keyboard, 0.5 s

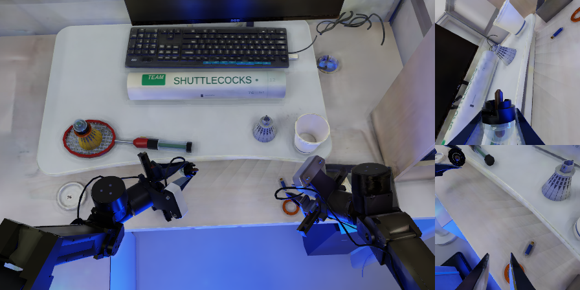R 157 786 268, -65 60 46, 63 10 77, 21. L -74 802 323, 80 16 58, 25 79 -56, 33. Camera 909, 0 90 43, 100 1 0

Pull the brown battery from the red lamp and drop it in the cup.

R> a131 r10 w34 i1 q19 j9 x1 L> x33
